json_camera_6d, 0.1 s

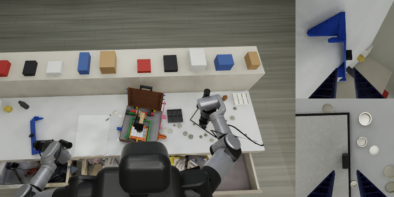R 374 168 1336, 19 54 82, -61 72 -33, 40. L -675 268 1258, -75 0 66, -66 -12 -75, 29. Camera 1341, 1 -42 -91
{"right": {"position": [0.374, 0.168, 1.336], "rotation": [0.768, 0.433, -0.471, -0.610, 0.719, -0.333], "gripper": 0.040}, "left": {"position": [-0.675, 0.268, 1.258], "rotation": [-0.081, 0.993, -0.085, -0.656, -0.118, -0.746], "gripper": 0.029}}

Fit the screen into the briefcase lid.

{"right": {"position": [0.376, 0.171, 1.342], "rotation": [0.766, 0.426, -0.481, -0.610, 0.719, -0.334], "gripper": 0.040}, "left": {"position": [-0.675, 0.268, 1.258], "rotation": [-0.082, 0.993, -0.084, -0.656, -0.117, -0.745], "gripper": 0.029}}
